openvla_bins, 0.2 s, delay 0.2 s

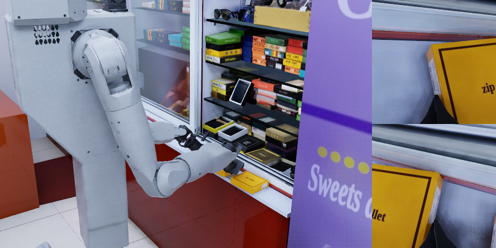R 216 215 1928, 24 47 85, 79 42 -45, 0. L 119 176 2024, 67 63 40, 48 5 -88, 0. Base. Camera 883, 0 -94 -34

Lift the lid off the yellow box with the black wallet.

129 124 125 127 127 129 0 126 124 128 129 126 129 0 128 128 128
